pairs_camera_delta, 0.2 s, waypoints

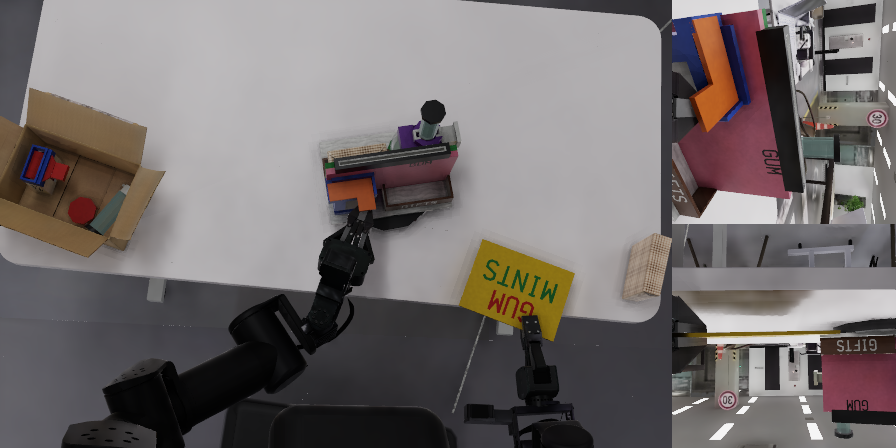R 332 172 1374, -4 -95 32, -1 -32 -95, 3. L 48 -21 1351, 35 -85 38, 93 35 -8, 0. Camera 1420, 0 -23 -97

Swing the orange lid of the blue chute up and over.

R: grip=-3 | L: position x=+3 y=-9 z=-33 rotation rx=+0.3 ry=+0.6 rz=+0.2
